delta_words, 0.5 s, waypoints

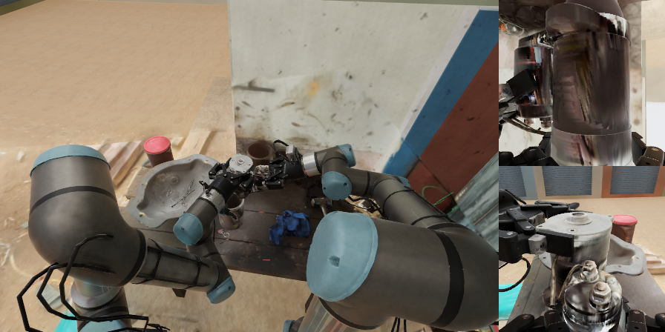R 43 667 603, -85 50 15, 18 1 98, 56. L -22 603 607, 44 6 89, -90 2 44, 80. Camera 925, 1 71 70, 100 -1 0

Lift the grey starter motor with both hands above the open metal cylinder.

R left 24 near 7 tipaway 0 close 41 L left 24 up 2 near 6 tipaway 0 close 40
